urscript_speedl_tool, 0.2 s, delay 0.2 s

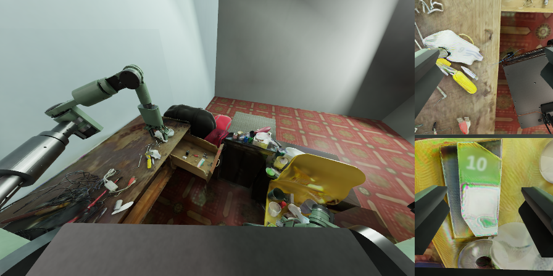R 436 901 136, 1 99 16, 59 -14 80, 58. L -271 450 483, 0 100 0, 95 0 -31, 73. Base. Camera 599, 0 69 73, 100 0 0

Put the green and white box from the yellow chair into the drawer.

speedl(in_tool([-0.002, -0.002, 0.061, 0.00, 0.00, 0.00]), a=5) # right
rq_move(66) # right
speedl(in_tool([0.000, 0.000, 0.000, 0.00, 0.00, 0.00]), a=5) # left
rq_move(1) # left
set_base([0.000, 0.000, 0.00])
